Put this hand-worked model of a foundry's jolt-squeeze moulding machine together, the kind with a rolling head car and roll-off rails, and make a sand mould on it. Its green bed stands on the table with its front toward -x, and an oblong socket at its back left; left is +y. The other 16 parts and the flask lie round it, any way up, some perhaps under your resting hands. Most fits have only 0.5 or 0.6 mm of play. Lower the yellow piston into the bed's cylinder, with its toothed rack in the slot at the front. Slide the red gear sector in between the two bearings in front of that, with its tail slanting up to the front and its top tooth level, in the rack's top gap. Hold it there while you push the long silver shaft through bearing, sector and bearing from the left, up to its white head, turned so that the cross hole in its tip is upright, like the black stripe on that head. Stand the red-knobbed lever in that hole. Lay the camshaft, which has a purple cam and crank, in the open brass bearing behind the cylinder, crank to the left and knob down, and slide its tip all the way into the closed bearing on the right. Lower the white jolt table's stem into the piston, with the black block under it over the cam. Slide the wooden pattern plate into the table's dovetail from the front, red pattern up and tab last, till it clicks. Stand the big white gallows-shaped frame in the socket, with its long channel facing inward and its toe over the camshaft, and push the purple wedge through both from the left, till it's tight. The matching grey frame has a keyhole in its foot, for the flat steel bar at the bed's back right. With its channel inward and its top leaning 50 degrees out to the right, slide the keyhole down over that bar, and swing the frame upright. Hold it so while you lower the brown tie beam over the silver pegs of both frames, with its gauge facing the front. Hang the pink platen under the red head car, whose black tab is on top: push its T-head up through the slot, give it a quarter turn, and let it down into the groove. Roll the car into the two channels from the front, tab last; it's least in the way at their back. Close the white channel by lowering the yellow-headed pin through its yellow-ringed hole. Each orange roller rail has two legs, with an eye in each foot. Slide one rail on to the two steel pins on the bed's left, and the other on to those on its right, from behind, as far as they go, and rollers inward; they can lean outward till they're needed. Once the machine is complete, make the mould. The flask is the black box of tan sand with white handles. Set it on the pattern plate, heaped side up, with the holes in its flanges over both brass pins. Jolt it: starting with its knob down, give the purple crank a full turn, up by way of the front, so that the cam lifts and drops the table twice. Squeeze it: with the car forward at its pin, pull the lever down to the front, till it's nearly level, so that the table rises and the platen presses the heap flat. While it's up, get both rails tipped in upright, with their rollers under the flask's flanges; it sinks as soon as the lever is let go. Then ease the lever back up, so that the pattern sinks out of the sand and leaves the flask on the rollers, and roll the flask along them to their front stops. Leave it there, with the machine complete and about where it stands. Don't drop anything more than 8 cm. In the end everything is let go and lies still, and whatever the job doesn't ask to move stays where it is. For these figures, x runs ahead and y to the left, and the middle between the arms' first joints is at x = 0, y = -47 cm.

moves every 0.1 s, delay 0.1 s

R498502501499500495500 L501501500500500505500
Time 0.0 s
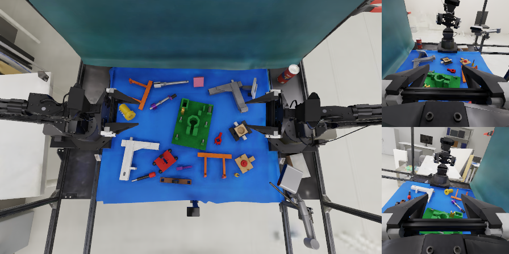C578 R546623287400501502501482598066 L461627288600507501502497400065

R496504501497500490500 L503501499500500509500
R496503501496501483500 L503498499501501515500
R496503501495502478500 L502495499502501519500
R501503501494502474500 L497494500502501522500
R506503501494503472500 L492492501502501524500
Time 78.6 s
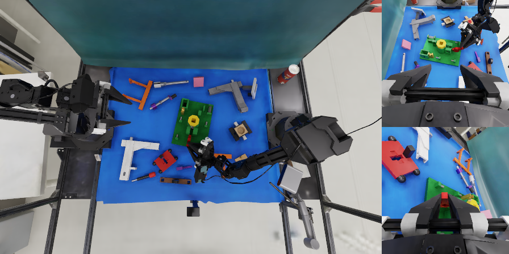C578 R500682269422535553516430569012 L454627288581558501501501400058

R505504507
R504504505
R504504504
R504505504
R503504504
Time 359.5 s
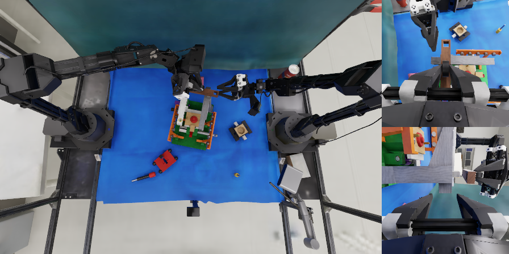C578 R530657322401512494488401501048 L513640316568572486481499402011

R483499498
R485499499
R486498500
R487498499
R488498499
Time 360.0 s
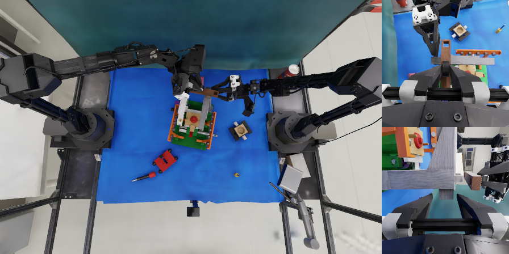C578 R524658321401513493487401502048 L513640316568572486481499402011

R488497499
R490497500
R492497499
R493497499
R494497500
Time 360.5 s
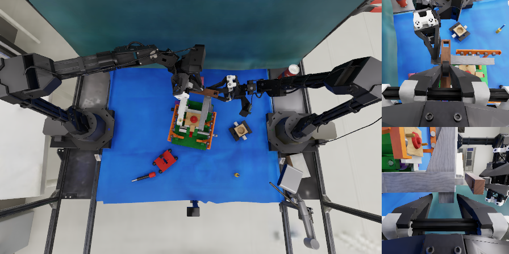C578 R522658321401513493487401502048 L513640316568572486481499402011

R495497500
R496497500
R496497499
R496496498
R496496499
R497497499
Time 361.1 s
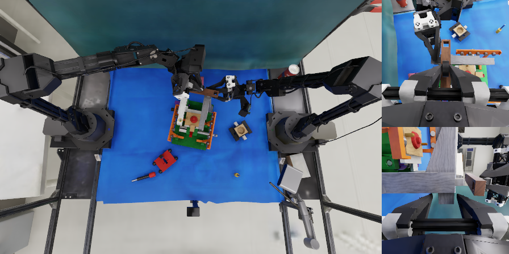C578 R521658321401513493487401501048 L513640316568572486481499402011

R498497501
hold
R499499500500500500460
R500499499500500500460
R500499499500500500465
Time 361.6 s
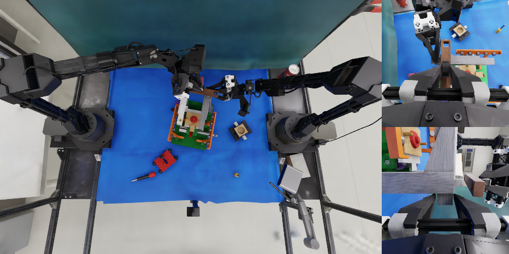C578 R520658321401512493488401501033 L513640316568572486481499402011

R500500499500500500471
R500500499500500500471
R501500500500500500471
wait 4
R501500499
R503499500500501502490 L500501500
R504498500500501504490
R506499500500500504490 L500501500
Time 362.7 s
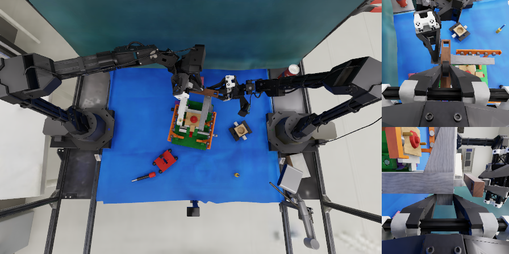C578 R520657321401511494489401500030 L513640316568572486481499402011

R506499499500500505490 L500503499
R507499499500500505490 L500503499
R506499500500500506490 L500504500
R506499500499500505490 L499504499
R505500500499500504490 L499505499
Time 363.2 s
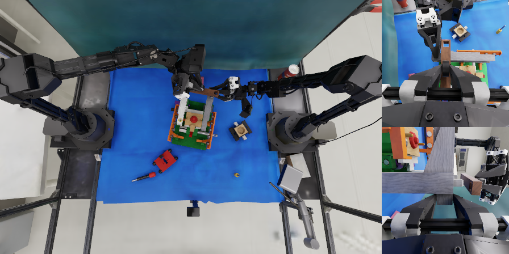C578 R523657320400505494495400499030 L513639316569571486482499402011

R505500501499500504490 L499506498
R504501500499500503490 L499506498
R503500501 L498506498
L498506498
L498506497
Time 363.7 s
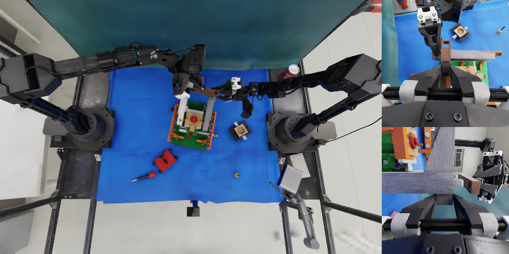C578 R524657320400501493499400498030 L513640316569571486482499402011

R502500501 L498505498
L499503499
hold
hold
hold
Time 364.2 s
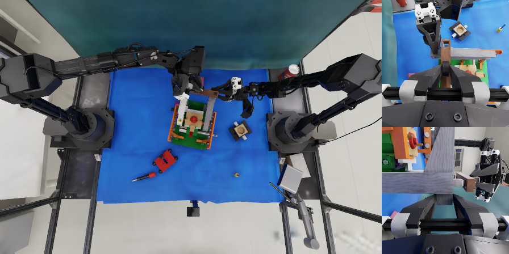C578 R524657320400501494499400498030 L513641316568572486481499402011

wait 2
R500501501
L500501500501501500490
R500500501499500500490
R499501501
L500501500
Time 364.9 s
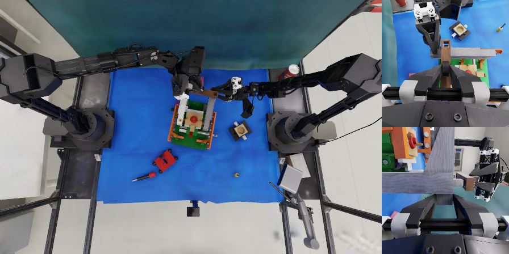C578 R525657320400500494500400499030 L513641316568572486481499402011

hold
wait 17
L500500500
L500502500
L500502500
L500503500
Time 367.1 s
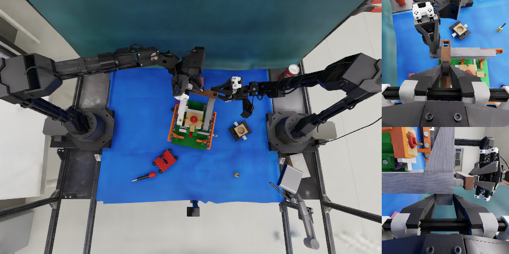C578 R524657321400500494500400500030 L513642316568572486480500402011

L501503500
L500504500
L500504500
L500505500
L500505500
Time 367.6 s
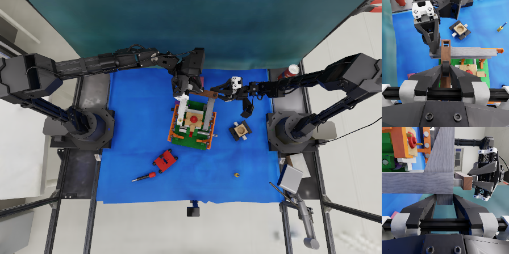C578 R524657321400500494500400500030 L513643316568572486480500402011

L500505500
L500504501
L500503500
L501504500
L501503500
L501503499
L501502500
L501503499
L500503500
L500503500
L501502500
L500503500
L501502500
L500503500
L500503500
L501502500
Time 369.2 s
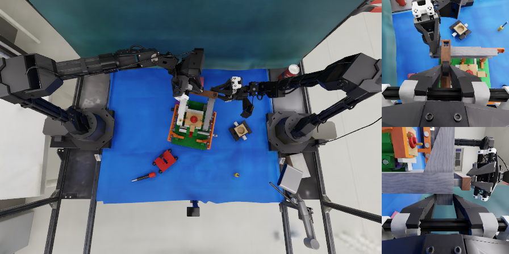C578 R524657321400500494500400500030 L513643316569571486481500402011

L501502499
L500502499
L500502500
L500502500
L499503500
L500503500
L499504500
L500504500
L500501500
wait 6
L500500500
L500502501
L499504500
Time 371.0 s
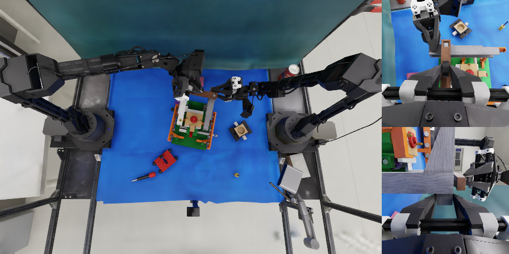C578 R524657321400500494500400500030 L513645316568572486481499402011

L500504499
L500504499
L500505499
L500504500
L500503500
